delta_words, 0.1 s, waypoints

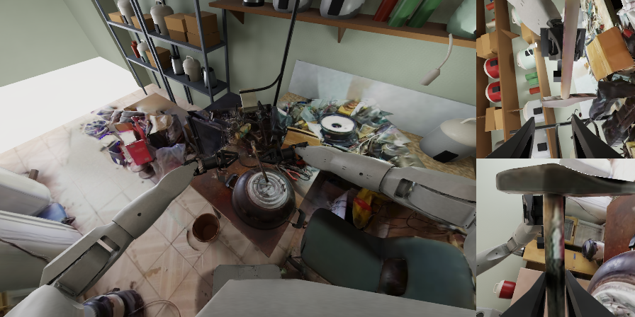R 109 582 424, -98 9 -18, 3 94 33, 19. L -14 558 426, 96 -9 26, 0 95 31, 37. Base. Head 0 54. Camera 837, 0 80 59, 100 1 0

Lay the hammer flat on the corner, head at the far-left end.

R left 13 up 2 near 3 tipnear 1 ccw 1 tipleft 3 close 19 L right 4 up 4 away 7 tipnear 1 ccw 2 tipleft 1 open 2 B500500500 E500497
